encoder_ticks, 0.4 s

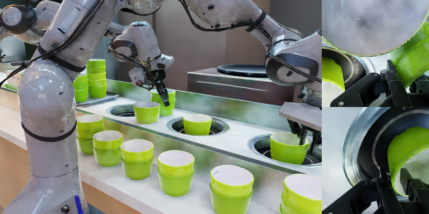R joints -28 31 -20 -100 42 133 -64, 537 -808 26, 36 10 -93, 14 98 16, 27. L joints -34 50 -25 -67 41 127 -31, 570 -257 63, 38 -8 -92, 60 78 18, 18. Camera -308 -920 345, 76 60 -27, 62 -79 0
1729,2406,1824,913,2525,3566,1319,27,1663,2612,1761,1280,2520,3490,1696,18

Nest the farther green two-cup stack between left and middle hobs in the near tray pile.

1740,2325,1803,869,2481,3533,1339,40,1665,2606,1755,1286,2510,3473,1706,0
